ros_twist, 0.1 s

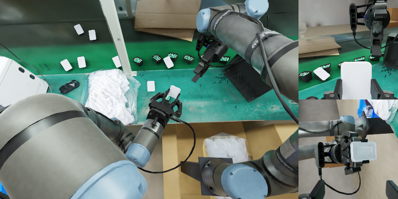R 387 -166 246, -75 62 -22, 14 -18 -97, 87. L 332 -83 199, 86 -46 -25, -46 -89 3, 44. Camera 75 1 765, 37 3 -93, 3 -100 -2

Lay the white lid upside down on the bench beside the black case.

right_twist: {linear: {x: 0.010, y: 0.067, z: -0.060}, angular: {x: 0.39, y: 0.33, z: 0.35}}
right_gripper: {position: 0.088}
left_twist: {linear: {x: 0.004, y: -0.030, z: 0.054}, angular: {x: -0.20, y: -0.54, z: -0.10}}
left_gripper: {position: 0.004}
